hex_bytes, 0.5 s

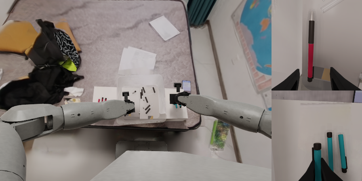R 271 901 291, 1 95 31, 100 -1 0, 9. L -65 912 226, -10 97 21, 99 8 11, 45. Base. Head 0 68. Camera 1094, 0 93 37, 100 0 0

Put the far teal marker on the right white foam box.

7E37EC85C8137F57F6FFF8488167DD7FB7F47DF7BB800800800800800
